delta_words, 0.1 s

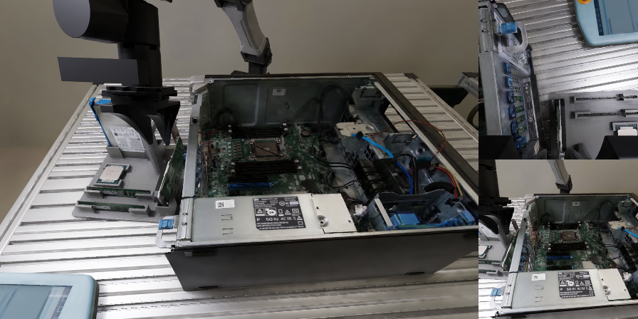R -137 291 325, -2 88 -47, -99 3 11, 28. Camera 451, 1 73 69, 100 -2 0

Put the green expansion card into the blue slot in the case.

R right 1 down 31 near 2 tipaway 4 ccw 2 tipright 2 close 1
